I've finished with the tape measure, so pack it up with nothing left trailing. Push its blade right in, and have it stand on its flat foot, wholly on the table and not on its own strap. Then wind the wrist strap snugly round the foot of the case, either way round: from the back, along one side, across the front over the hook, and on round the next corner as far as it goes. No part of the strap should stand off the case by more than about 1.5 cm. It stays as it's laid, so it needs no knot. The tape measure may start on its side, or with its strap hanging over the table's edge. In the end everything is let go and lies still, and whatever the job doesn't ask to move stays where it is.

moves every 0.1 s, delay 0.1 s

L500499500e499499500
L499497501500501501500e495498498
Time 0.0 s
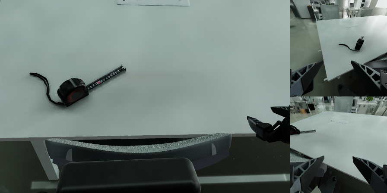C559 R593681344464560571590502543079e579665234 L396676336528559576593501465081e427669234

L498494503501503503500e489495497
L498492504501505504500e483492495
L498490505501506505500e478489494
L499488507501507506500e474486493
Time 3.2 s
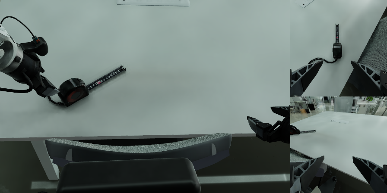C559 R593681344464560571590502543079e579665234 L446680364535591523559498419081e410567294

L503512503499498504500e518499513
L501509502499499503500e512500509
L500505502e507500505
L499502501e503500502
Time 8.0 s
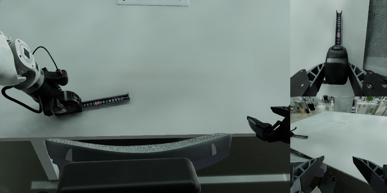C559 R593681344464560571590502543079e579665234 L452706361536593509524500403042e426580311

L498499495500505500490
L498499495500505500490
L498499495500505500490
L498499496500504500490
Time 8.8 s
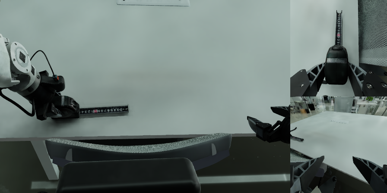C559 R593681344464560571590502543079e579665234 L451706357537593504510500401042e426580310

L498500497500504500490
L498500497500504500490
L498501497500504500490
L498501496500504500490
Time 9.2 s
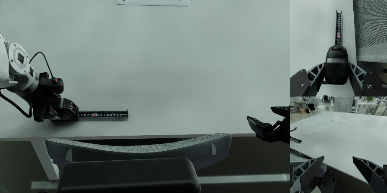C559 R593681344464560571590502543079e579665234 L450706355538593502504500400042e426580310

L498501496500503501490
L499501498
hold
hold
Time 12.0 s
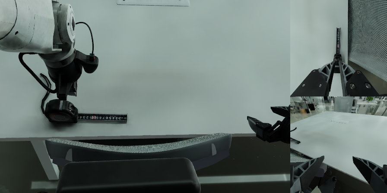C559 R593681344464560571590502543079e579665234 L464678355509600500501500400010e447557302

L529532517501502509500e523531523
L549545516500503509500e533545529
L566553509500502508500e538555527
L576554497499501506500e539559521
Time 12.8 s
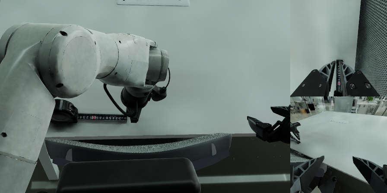C559 R593681344464560571590502543079e579665234 L503708356491600500500500400010e470589314

L504502499
hold
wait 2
L500502501
L500504500
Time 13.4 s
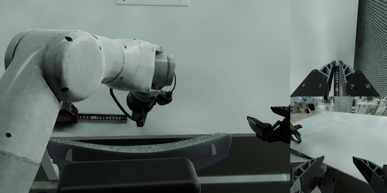C559 R593681344464560571590502543079e579665234 L506710355491600500500500400010e472591314

L500505500
L500505500
L499505500
L499505500e495508502
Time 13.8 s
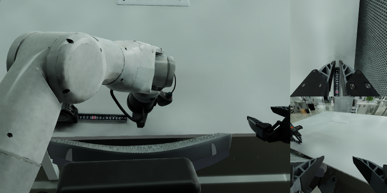C559 R593681344464560571590502543079e579665234 L506711354492600500500500400010e472593314

L499503501e495507502
L501504499
L500504499
L500505500
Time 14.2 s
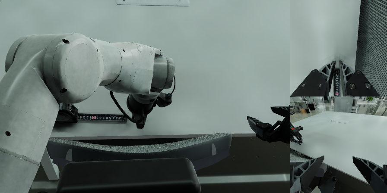C559 R593681344464560571590502543079e579665234 L506713354491600500500500400010e471595315

L499504501
L499504500
L499504500
L499504501
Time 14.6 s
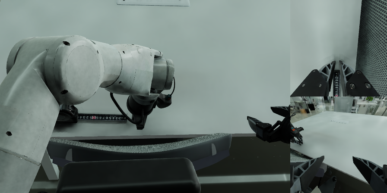C559 R593681344464560571590502543079e579665234 L506714354492600500500500400010e471596315

L500500500
L500500500
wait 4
L493500500
L488499500
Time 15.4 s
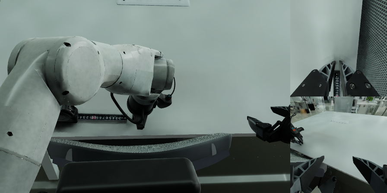C559 R593681344464560571590502543079e579665234 L506714355492600500500500400010e470596315

L483499499
L484498500500500501500
L484498500
L484498500
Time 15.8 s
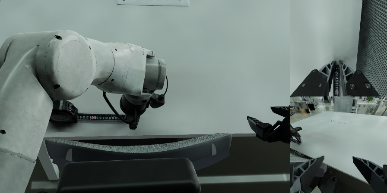C559 R593681344464560571590502543079e579665234 L501714354491600500500500400010e467594316

L483498500500499502500
L484498500
L487498500
L486499501
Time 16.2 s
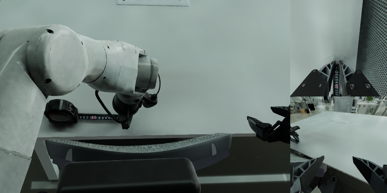C559 R593681344464560571590502543079e579665234 L495714354490599500500500400010e465592316

L485499501
L483499501500500502500
L483499500
L484499500
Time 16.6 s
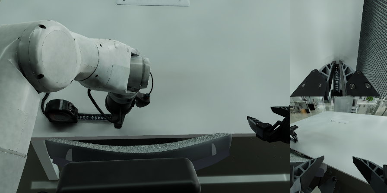C559 R593681344464560571590502543079e579665234 L490713354489599500500500400010e462590316

L483499500
L483499500
L486499500501500502500
L487499500
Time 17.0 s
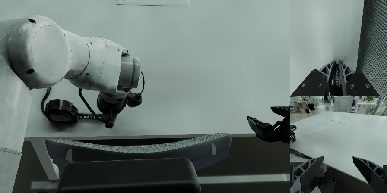C559 R593681344464560571590502543079e579665234 L484713354488599500500500400010e459589316

L485499500
L483499500
L483499500500499501500e499495499
L483499500e501495499
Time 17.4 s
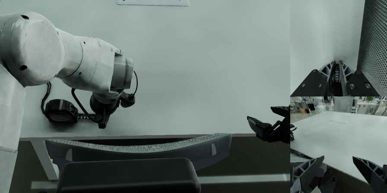C559 R593681344464560571590502543079e579665234 L479713354487599500500500400010e457587316

L482499501500500502500
L483499500
L486499500
L487499500500500501500
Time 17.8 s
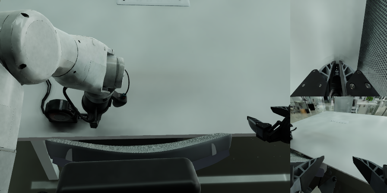C559 R593681344464560571590502543079e579665234 L473713354486599500500500400010e456586316

L488500500
L488499500
L489499500500499501500
L490499500e504497499
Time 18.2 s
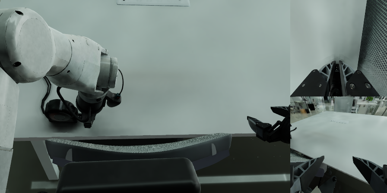C559 R593681344464560571590502543079e579665234 L469713354485599500500500400010e454585316

L491499500e505497499
L491499501
L492499501500500502500
L492499500
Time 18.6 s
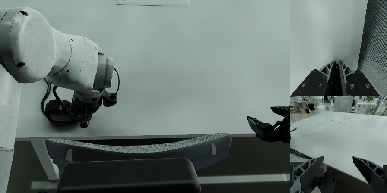C559 R593681344464560571590502543079e579665234 L466713354485599500501500400010e455584316

L493499500
L493499501
L493499501
L493499500
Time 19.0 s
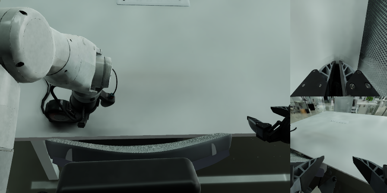C559 R593681344464560571590502543079e579665234 L464713354484599499501500400010e455584316

L493499500
L492499500
L491500500
L492500500e503498499
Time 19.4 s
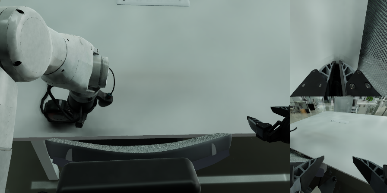C559 R593681344464560571590502543079e579665234 L463713354484599499500500400010e454584316

L492499500e504498499
L492499501
L495499501
L497499500
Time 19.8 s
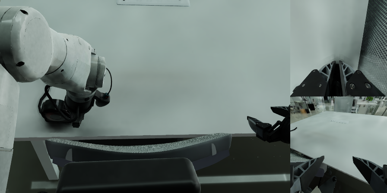C559 R593681344464560571590502543079e579665234 L461714354484599499500500400010e455583316

L497499500
L497499500
L497499501
L497499501
L498500500
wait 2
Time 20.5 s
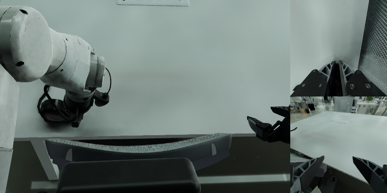C559 R593681344464560571590502543079e579665234 L460713354483599500501500400010e455582315

hold
L506477500500500501491
L513455501500500501491
L510443504502508495500
L501442502502515490500
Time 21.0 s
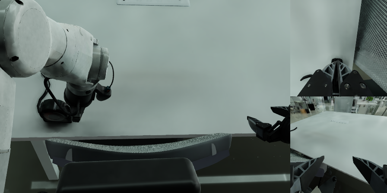C559 R593681344464560571590502543079e579665234 L462702354483599500499500400000e454574312

L487444498501516490500
L478446497501516490500
L474448494501516490500
L474449494502516490500
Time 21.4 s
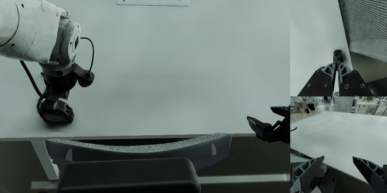C559 R593681344464560571590502543079e579665234 L455680353498600502474502403000e444557301

L486470496501509494500
L496490500
L503500499
L503500499
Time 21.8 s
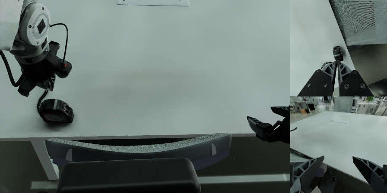C559 R593681344464560571590502543079e579665234 L450670352505600503464505407000e436550294

L503500499
L503500500
L502500500
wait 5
L499502502e498502501
L496509508502504498500e492508506
L491520514503508496500e484517512
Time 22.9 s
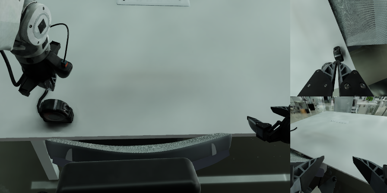C559 R593681344464560571590502543079e579665234 L450670353506600504462506408000e435552295

L484531515502509495500e477526516
L478539513502510495500e473533518
L473546508501510495500e470538516
L469551499500510495500e469542513
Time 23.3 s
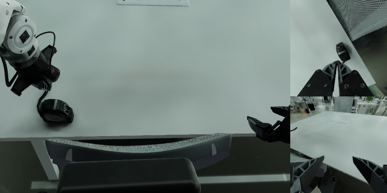C559 R593681344464560571590502543079e579665234 L444683360514599506449513415000e426562301

L466553491499510495500e470543509
L465550483497508496500e474540505
L466544479496506497500e478535502
L473535479496505498500e483527500
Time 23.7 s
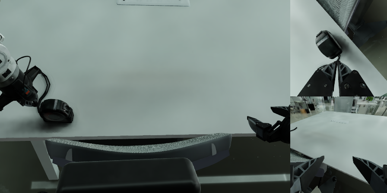C559 R593681344464560571590502543079e579665234 L431703357521598502437515424000e415577304

L482522485498502499500e490517499
L492509494e496506499
L497502498
L498500499
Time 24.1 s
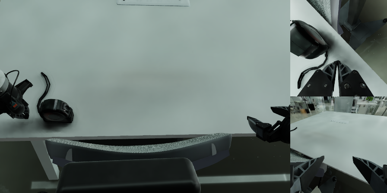C559 R593681344464560571590502543079e579665234 L425710352523597499435514425000e412584304

L498500499
L498500499
L498500499
hold
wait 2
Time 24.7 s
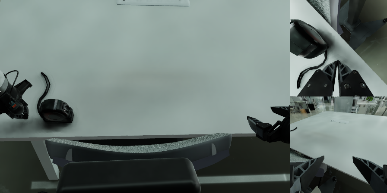C559 R593681344464560571590502543079e579665234 L425710352523597499435514425000e412584304

L505504500
L509508499
L513511498499499500500
L510508499
L507504505499504500500
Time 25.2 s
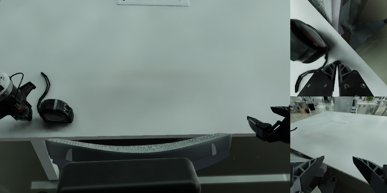C559 R593681344464560571590502543079e579665234 L427713352522598499436514424000e413585306

L505501511500507501500
L505500515500508502500
L504501510500506501500
L504501511500508501500
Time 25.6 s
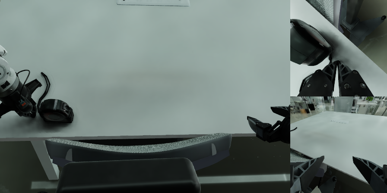C559 R593681344464560571590502543079e579665234 L429713356520598497429512430000e416588308

L505501512499511501500
L507501515500512501500
L504502509500507501500
L506501508499509502500e515505508
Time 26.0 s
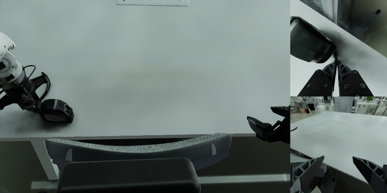C559 R593681344464560571590502543079e579665234 L431713360518598493420511441000e421591311

L509501508498515504500e521507510
L511501509498518505500
L511502506498518505500
L515501504499518504500
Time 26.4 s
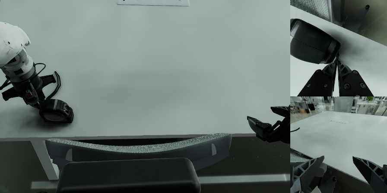C559 R593681344464560571590502543079e579665234 L434713363510599488408504460000e427593314

L517501501498518503500
L511501501499510501500
L511501501500508500500
L513501500500511501500
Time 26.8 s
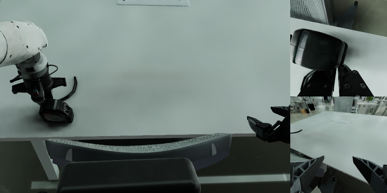C559 R593681344464560571590502543079e579665234 L438713363503599485402500479000e433594316

L518501499499512500500
L518500499499511500500
L517501499500510499500e514498503
L518501499500510499500e515498503
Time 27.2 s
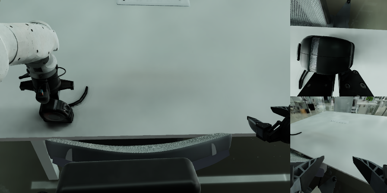C559 R593681344464560571590502543079e579665234 L444713363500599485400500496000e436594317

L509500499500507500500
L510500500500506500500
L513500501500507500500
L516500501500508499500
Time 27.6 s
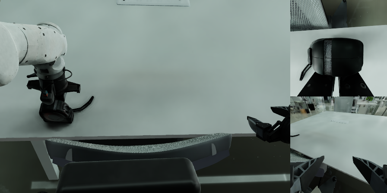C559 R593681344464560571590502543079e579665234 L448713363498599485400499507000e440593317

L514500500500507499500e515500502
L512501500499508500500e517500502
L507500502500509502500
L507500503500509501500
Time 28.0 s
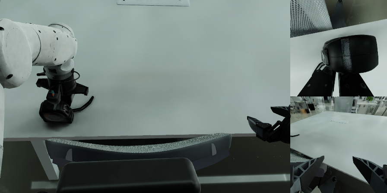C559 R593681344464560571590502543079e579665234 L453713363497599485402500518000e445593318

L509501501500508500500
L508501501500505499500
L507501501500507500500e513500501
L507501501500509500500e517500501
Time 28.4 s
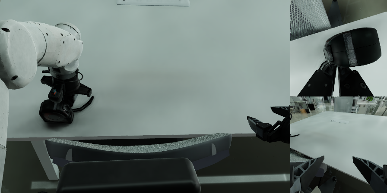C559 R593681344464560571590502543079e579665234 L456713363495599485404500529000e447593318

L504500503501509501500
L502499504501507501500
L504499502500508501500
L506500502500509501500
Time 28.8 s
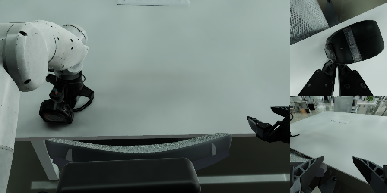C559 R593681344464560571590502543079e579665234 L457713364492599486409499540000e452593318

L507501502501509500500e515499500
L508501501501508499500e516498499
L501499500500506501500
L502499500500506501500
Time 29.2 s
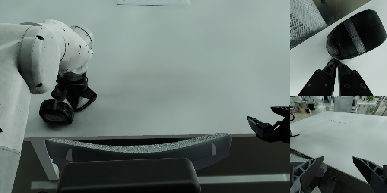C559 R593681344464560571590502543079e579665234 L459714364491599488414499551000e456593317

L504500501500507501500
L506500500500508501500
L506500501500508500500
L505500500500507500500
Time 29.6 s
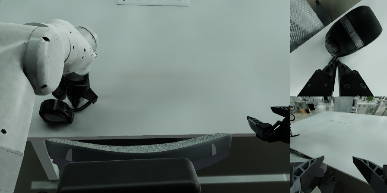C559 R593681344464560571590502543079e579665234 L461713364488599489420498560000e458593317

L503500501500504500500
hold
hold
hold
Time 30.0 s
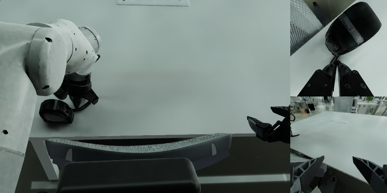C559 R593681344464560571590502543079e579665234 L461713364488599489423498564000e459593317

hold
L503501498500509501500
L507501496500517502500
L509500493500519501500
L506499493501519501500
L503499490500518502500
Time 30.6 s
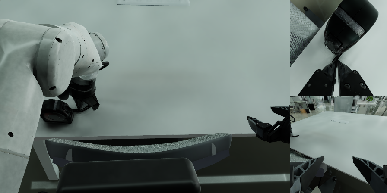C559 R593681344464560571590502543079e579665234 L464714363484598493440496580000e462591316

L502499489499519502500
L500499489499519500500e495490499
L498498489498518500500e490490499
L500499489498517499500
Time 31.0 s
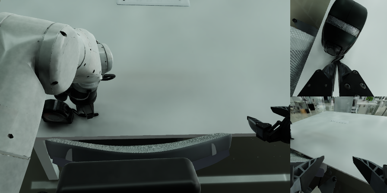C559 R593681344464560571590502543079e579665234 L464714359480598498466495594000e464587315

L500500489498518499500
L499500487497518500514
L498499487497516500505
L498499490498511500500e492494500
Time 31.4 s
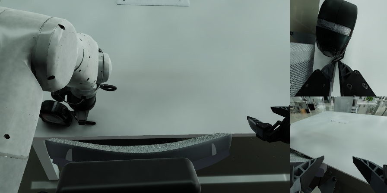C559 R593681344464560571590502543079e579665234 L464714355481598500492498600005e464584315

L498499493499507500507e488495501
L501500493499506498512
L501500492499506498518
L500500492499506498513
